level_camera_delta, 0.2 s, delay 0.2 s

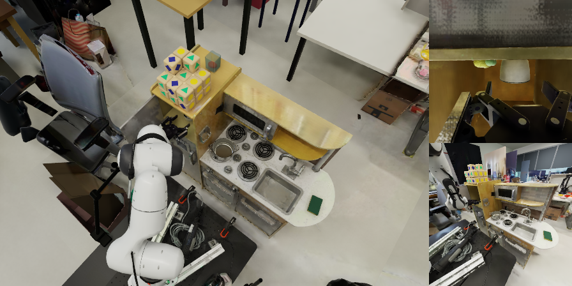R -173 1285 809, 64 16 75, -76 1 65, 84. Camera 1515, 0 89 46, 100 0 0

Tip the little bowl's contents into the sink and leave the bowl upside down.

R525513533498498501499
